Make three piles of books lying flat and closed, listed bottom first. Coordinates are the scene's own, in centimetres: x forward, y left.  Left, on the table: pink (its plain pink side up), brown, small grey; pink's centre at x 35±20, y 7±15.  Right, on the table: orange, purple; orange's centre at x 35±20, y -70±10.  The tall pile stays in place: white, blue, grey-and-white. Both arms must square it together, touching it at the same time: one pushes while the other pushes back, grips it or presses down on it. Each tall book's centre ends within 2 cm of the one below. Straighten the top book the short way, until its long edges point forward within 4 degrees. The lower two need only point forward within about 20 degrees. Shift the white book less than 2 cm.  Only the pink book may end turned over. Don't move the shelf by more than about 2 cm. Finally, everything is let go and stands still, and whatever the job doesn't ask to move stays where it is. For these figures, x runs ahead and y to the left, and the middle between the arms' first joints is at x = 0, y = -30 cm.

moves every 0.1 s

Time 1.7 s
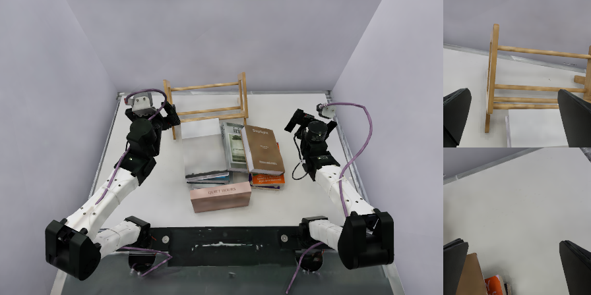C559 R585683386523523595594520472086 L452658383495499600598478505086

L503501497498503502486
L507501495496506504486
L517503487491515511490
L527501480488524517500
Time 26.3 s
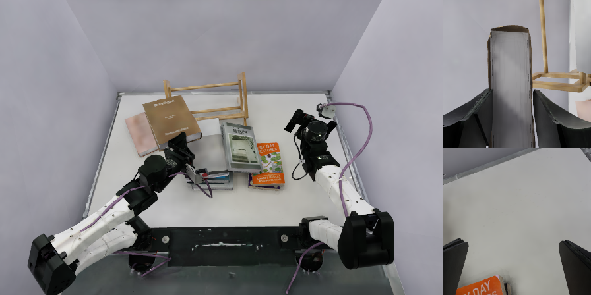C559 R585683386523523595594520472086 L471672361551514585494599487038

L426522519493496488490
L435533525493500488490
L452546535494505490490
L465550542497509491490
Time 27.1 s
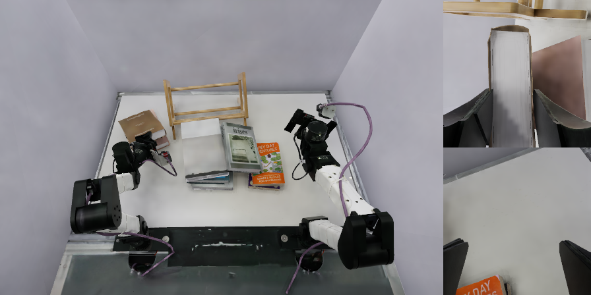C559 R585683386523523595594520472086 L433708388545524586512594468039

L491502535518506501490
L497505519514505501490
L503503505510504500490
L504504500507503500490
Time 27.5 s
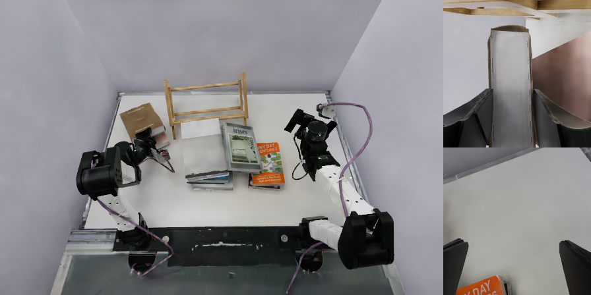C559 R585683386523523595594520472086 L431714395547516587510597477039

L503501498505502500490
L503500497503502499490
L503498496
L503498496
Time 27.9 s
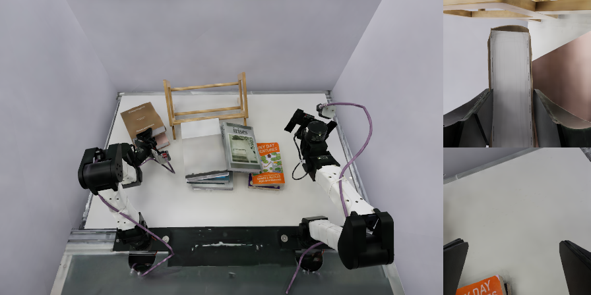C559 R585683386523523595594520472086 L431715396548514587509597480039

L502498496
L502499496
L502500496
L502500496
L502500496
L502500496
L502499496
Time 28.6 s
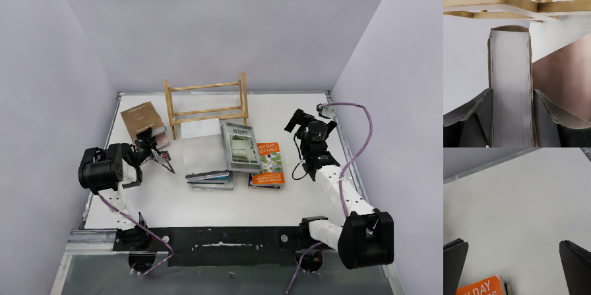C559 R585683386523523595594520472086 L431714396548513587509598480039

L501500496
L501500496
L501500496
L501501496
L501501496
L501500496
L501501496
L501501496
L501501496
L501501496
L501501496
L501501496
L501501496
L501501497
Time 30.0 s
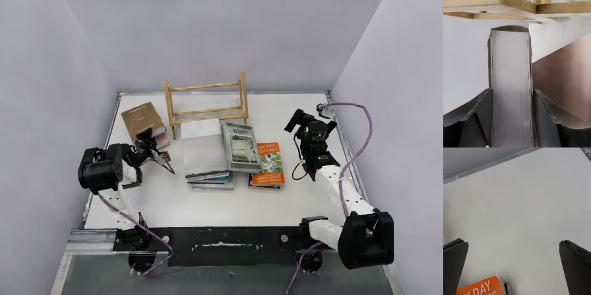C559 R585683386523523595594520472086 L431714395549513586510598480039

L501499498
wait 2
L500501499497500499526
L500504500494500497526
L499511501485500492525
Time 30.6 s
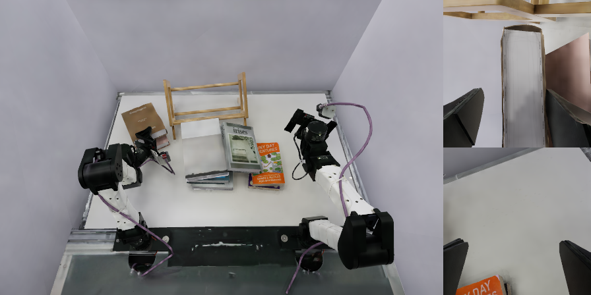C559 R585683386523523595594520472086 L431716395549514586511597478062

L499517502476500488500
L505514493476500487500
L511511481478500489500
L530497469482501494500
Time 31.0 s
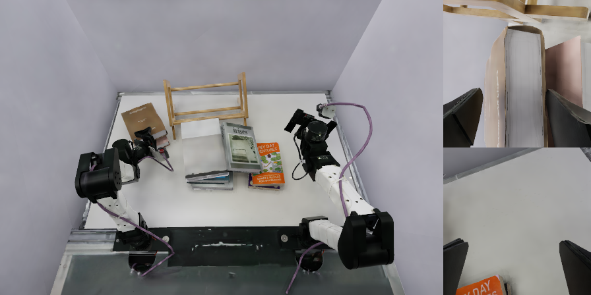C559 R585683386523523595594520472086 L432716394550523584519591464064

L546483463485502498500
L559466465489502503500
L559460468490500507500
L554471467488497509500
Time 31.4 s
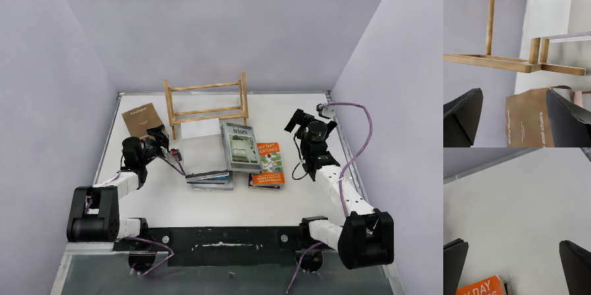C559 R585683386523523595594520472086 L453698384558522579514592464064

L549479468486495512500
L548486464489494515500
L548491460493494517500
L547501454497494519500
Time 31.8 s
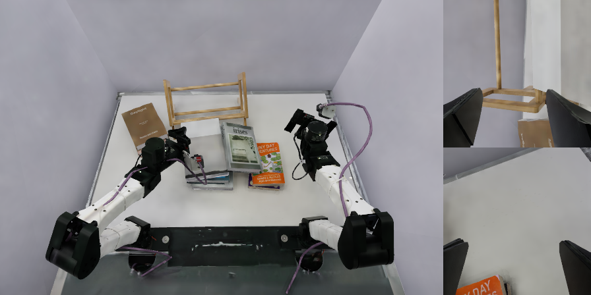C559 R585683386523523595594520472086 L476688371561530574501592462064

L544506452501493521500
L541510452506492522500
L539510453511492521500
L539512457514492520500
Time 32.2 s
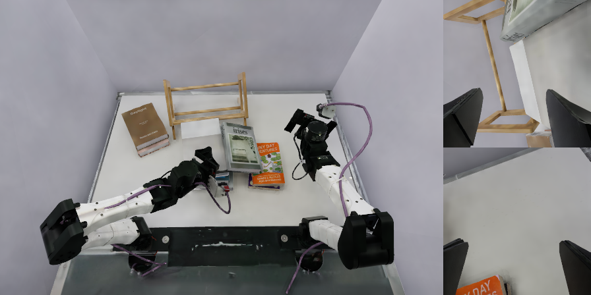C559 R585683386523523595594520472086 L495692353561537570483592466064

L541513461516491518500
L547512469518492515500
L554509474520493511500
L558511487519493506500
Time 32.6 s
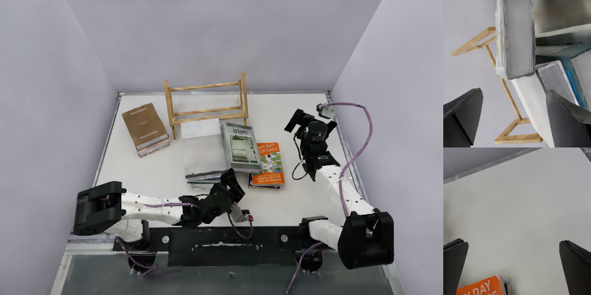C559 R585683386523523595594520472086 L514703338556542572462590477064

L561514496518494502500
L554514505515495499500
L547512508513496498500
L528504511510496497500
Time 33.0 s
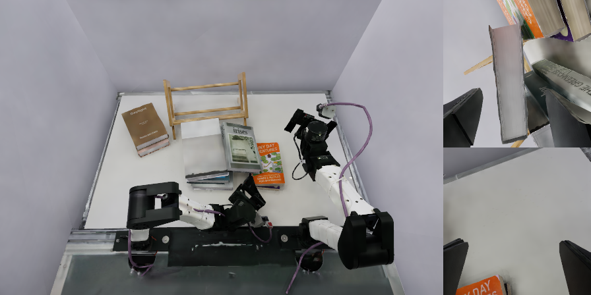C559 R585683386523523595594520472086 L533716337553536577457590488064

L515499512508496497500
L504495511506496498500
L500494510505496499500
L499495508504496500500
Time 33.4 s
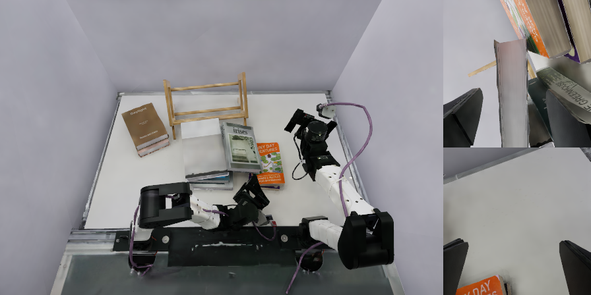C559 R585683386523523595594520472086 L536716339554531578461591491064

L499496505504497501500
L499497503503497502500
L498498503503497502500
L497499503503497503500
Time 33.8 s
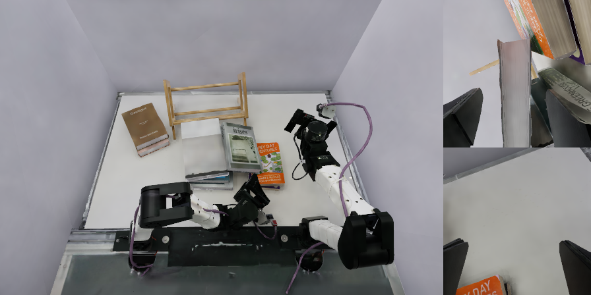C559 R585683386523523595594520472086 L536716340555530578462592491064

L497499503503497503500
L497499503502497503500
L497500503502497503500
L497500503502497503500
L497500503502497504500
L497500503502497504500
L497500503502497503500
L497500503502497504500
L497500503502497503500
L497500503502497503500
L497500503502497504500
L497500503502497503500
L497500503502497503500
L497500503502497503500
L497500503502497503500
L497500503502497503500
L497500503502497503500
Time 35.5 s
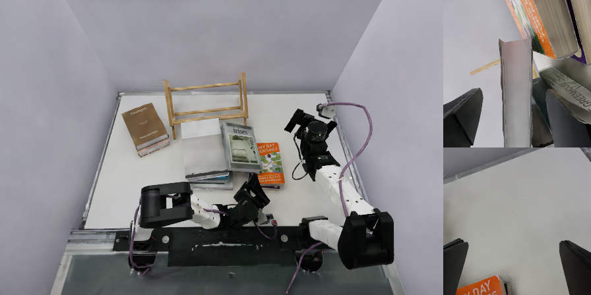C559 R585683386523523595594520472086 L536715340554529579462592492064

L497500502502497503500
L498500502502498503500
hold
hold
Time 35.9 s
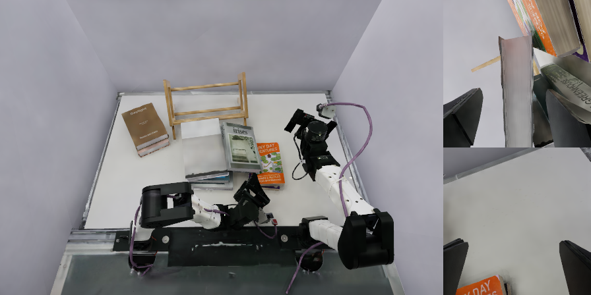C559 R585683386523523595594520472086 L536715340553529580461592493064

hold
hold
hold
L498501509499500499500
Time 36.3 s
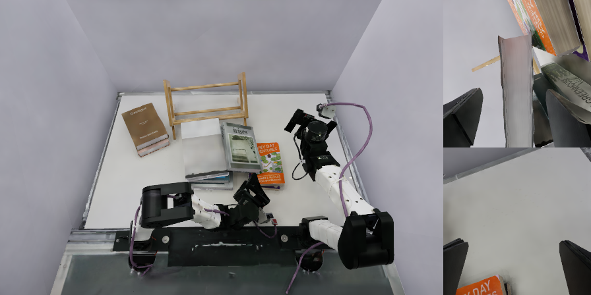C559 R585683386523523595594520472086 L535715340552529580460591493064

L496501517499500497500
L497501516499500496500
L499501515499502496500
L503502510499504497500
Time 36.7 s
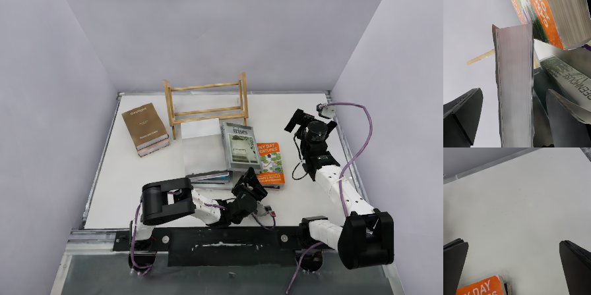C559 R585683386523523595594520472086 L533715347549528582461592491064

L503502510499505497500
L503502507499504497500
L503502505499505497500
L504501503499505498500
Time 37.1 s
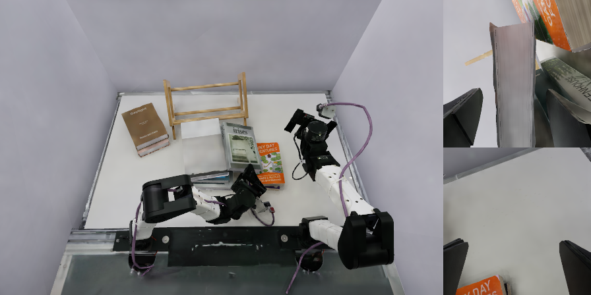C559 R585683386523523595594520472086 L533715350549528583462592491064

L504501504499505498500
L503502506499504498500
L503502506499504498500
L504501504499504498500
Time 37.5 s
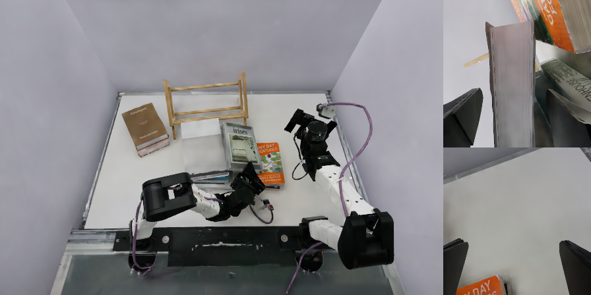C559 R585683386523523595594520472086 L532716353549529582461592491064

L505500500499504497500
L506499498500504497500
L506499497500504497500
L506499497499504497500
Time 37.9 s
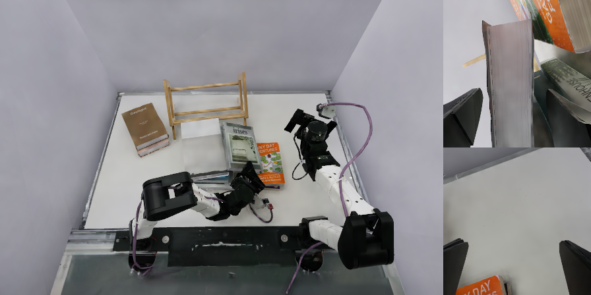C559 R585683386523523595594520472086 L532716354549529582461592491064

L505499497499504497500
L505498497499504497500
L505498497499504497500
L505498497499504497500
L505498497499503497500
L504498497499503497500
L504498497499503497500
L505498497499504497500
L505498497499504497500
L505498497499504497500
L504498497499503497500
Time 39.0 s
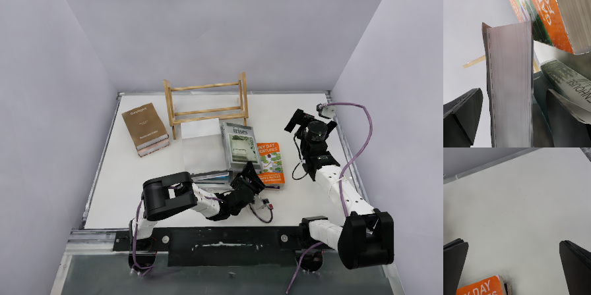C559 R585683386523523595594520472086 L532716354550529582461592491064

L504498497499503497500
L504498497500503497500
L503498498500503497500
L503498498500502497500
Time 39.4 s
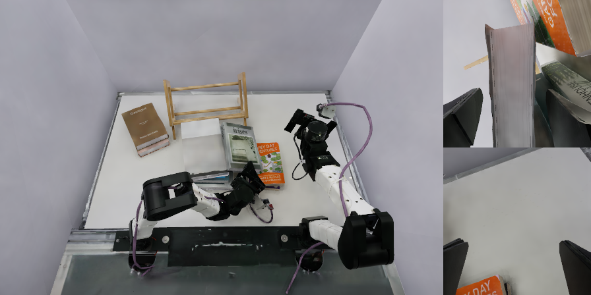C559 R585683386523523595594520472086 L533716353551528581462592492064

L502499498500502498500
L502500498
L502500498499502498500
L502500498499502498500
L502500497499502498500
L502500498
L502500498499502498460
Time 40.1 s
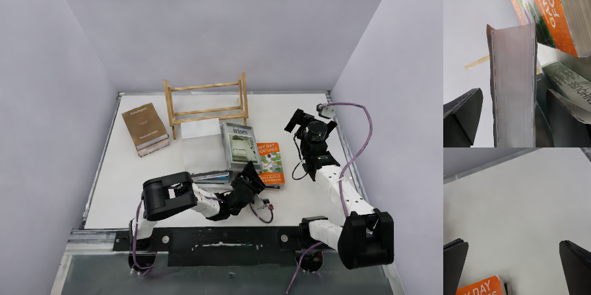C559 R585683386523523595594520472086 L533716353551528581462592492058

L502500498499502498460
L502500498499502498460
L502500498499502498464
L502500498499502498464
